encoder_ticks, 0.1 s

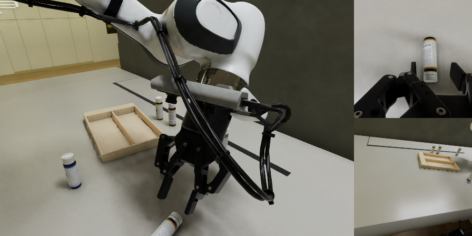R joints -13 69 -13 -56 -9 90 -35, 545 -314 59, -62 -16 -77, -24 97 0, 52. Camera 385 -513 334, 57 69 -44, 77 -64 -1
1896,2829,1900,1416,1940,3076,1654,52

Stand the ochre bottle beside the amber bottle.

1896,2815,1900,1371,1939,3108,1655,52
